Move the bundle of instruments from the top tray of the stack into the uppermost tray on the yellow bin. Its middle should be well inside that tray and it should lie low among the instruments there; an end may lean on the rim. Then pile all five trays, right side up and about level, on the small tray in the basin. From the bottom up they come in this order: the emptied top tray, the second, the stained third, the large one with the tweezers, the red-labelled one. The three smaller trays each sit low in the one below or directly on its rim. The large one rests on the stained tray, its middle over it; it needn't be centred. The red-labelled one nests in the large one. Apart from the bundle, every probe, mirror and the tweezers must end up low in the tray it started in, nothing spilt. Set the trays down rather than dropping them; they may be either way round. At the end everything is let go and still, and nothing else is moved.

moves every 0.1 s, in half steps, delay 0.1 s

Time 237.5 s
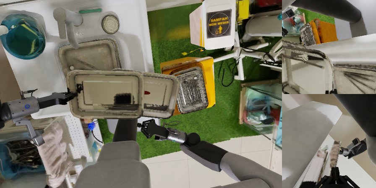C609 R494664154406500533477429433000e601598135 L430659194563577499423563503010e352579133

L381504506501482494491
L379504508501482494491
L383508505499484494491
L387512503499486496491
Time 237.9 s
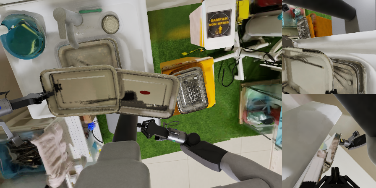C609 R494664154406500533477429433000e601598135 L406660195565576505424565495010e350583121

L408524501498490500491
L424530502500492502491
L457540502500496510491
L480552500497498516491
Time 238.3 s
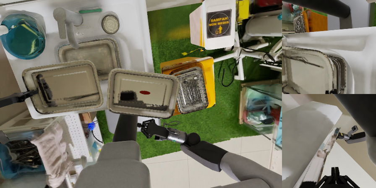C609 R494664154406500533477429433000e601598135 L388666195564577509424564490010e349583120

L517550509497502516491
L535548519497502516491e505506538
L553542534496504509491e510508557
L561540546497504504491
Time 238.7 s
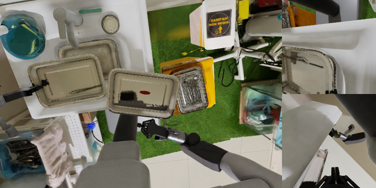C609 R494664154406500533477429433000e601598135 L389675198554584509417555489010e350583124

L559540554
L551540554502502500491
L544536549
L537532540502502498491
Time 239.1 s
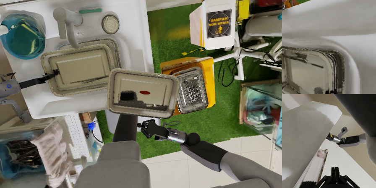C609 R494664154406500533477429433000e601598135 L401684210553585508416553490010e354584140

L527524529
L519516520503500496491
L510506510
L504500503
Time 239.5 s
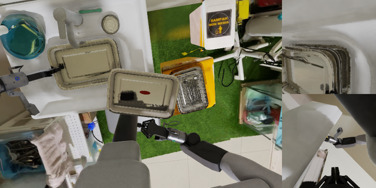C609 R494664154406500533477429433000e601598135 L405688215554584509417554492010e358586147

hold
L504496501
L504496501
L504496503
L502496502
L502496502
L502496502
L502496502
L502496502
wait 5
L500508500
L502516500498500500491
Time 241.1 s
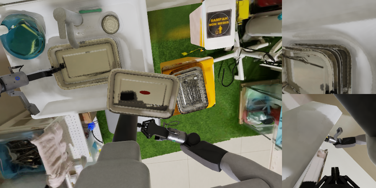C609 R494664154406500533477429433000e601598135 L406688215555583509417555492010e358586148

L500524498
L500528498
L500524498
L501518496
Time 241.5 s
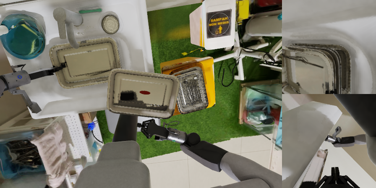C609 R494664154406500533477429433000e601598135 L406692216555583509417555491010e359588149

L503510496
L500506498
L500504498498502500515
L500504498498500500515
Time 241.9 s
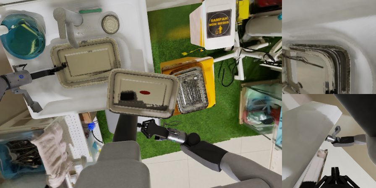C609 R494664154406500533477429433000e601598135 L406693216555583509417556491010e359588150

L499506496498500502512
L497508495
L497508495
L497508495
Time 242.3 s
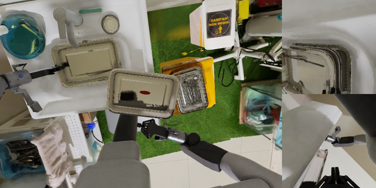C609 R494664154406500533477429433000e601598135 L406693216555583509418556491023e359589150

L497508493
L497508493
L497508493
L497508493
L497508493
L497508493
L497506495
L499504496
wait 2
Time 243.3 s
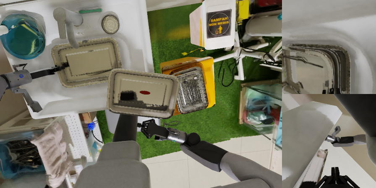C609 R494664154406500533477429433000e601598135 L406693216555583508417556491023e359589150

L494494499
L490488498
L484474499
L478462498
L480444498
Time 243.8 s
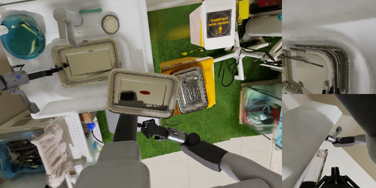C609 R494664154406500533477429433000e601598135 L404690215555583507417555491023e358587149

L484434499
L514424492503504496500
L539422485503508494500
L576428474501514492500
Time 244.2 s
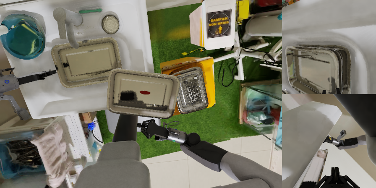C609 R494664154406500533477429433000e601598135 L404678213556583506418556492023e356583143

L598434465501518492500
L611438460500520492500
L612438458500520492500
L610442457500520492500
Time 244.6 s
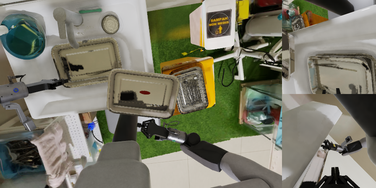C609 R494664154406500533477429433000e601598135 L421666207560580501420560499023e355579141

L610444457500518492500
L604466465501514494500
L599488470501512496500e520496536
L592514474500508498500e524508545
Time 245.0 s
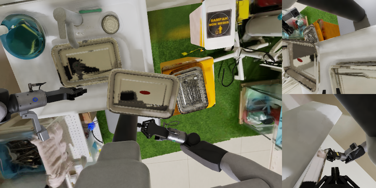C609 R494664154406500533477429433000e601598135 L445656198564576493424565509023e358575147

L587532482
L562530483
L543522488
L521510496
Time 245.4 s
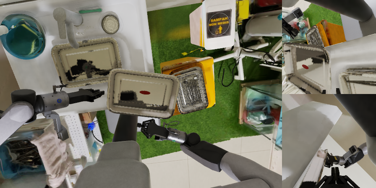C609 R494664154406500533477429433000e601598135 L460661195565576492425565510023e363576154

L507504497
hold
hold
L506508499
L513516496
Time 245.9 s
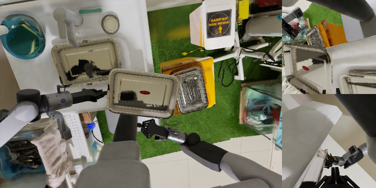C609 R494664154406500533477429433000e601598135 L461662195565576491425565511023e364576156

L524526492
L528534489
L528532489
L524528492
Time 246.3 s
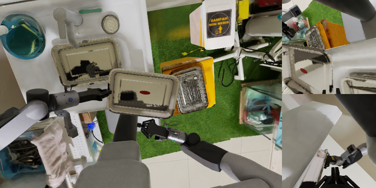C609 R494664154406500533477429433000e601598135 L466667194565576492425565511023e366579159

L517522497
L514518499
L508510500
L504504501
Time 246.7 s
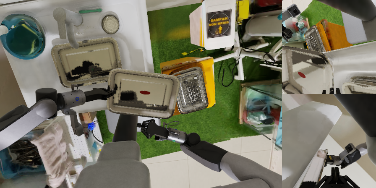C609 R494664154406500533477429433000e601598135 L469671193565576491425565511023e368581162

L502500502500500500477
L502500502500500500477
L500498502500500500487
L500500502500500500491
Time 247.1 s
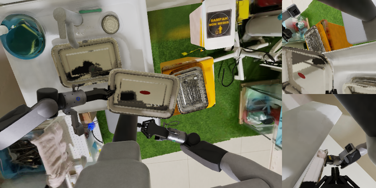C609 R494664154406500533477429433000e601598135 L469672193565576491425565511009e369581163

L500500502500500500491
L500500502500500500491
L500494502498500498491
L500490502
L496482501499500496491
L491474502501500494491
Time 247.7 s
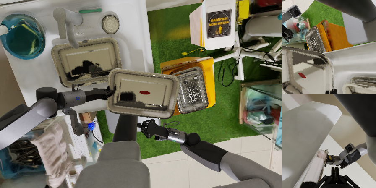C609 R494664154406500533477429433000e601598135 L469671193565575490425566510009e368581163

L491476506
L491484504
L495490503
L500492502e493508493
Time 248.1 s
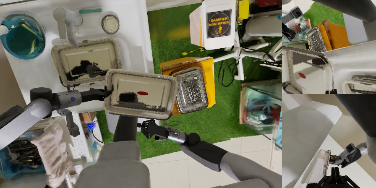C609 R494664154406500533477429433000e601598135 L467668193566574490426567511009e366580160

L502494500e495508495
L504494501
L504494501
L504494501
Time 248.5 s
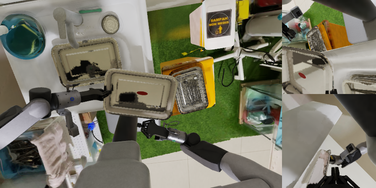C609 R494664154406500533477429433000e601598135 L466668193567574491427567511009e366581159

L504496501
L504496501
L502496500
L502496500
L502496500
L502496500
L502496500
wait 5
L489498502
L479498506500498500491
L452500516500494500491
L431502522500494502491
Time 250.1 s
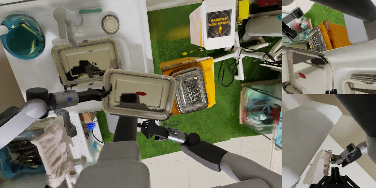C609 R494664154406500533477429433000e601598135 L464667194567573491427568510009e364581157

L409502530499492504491
L398500534502490502491
L391500537502490502491
L392500533501490504491
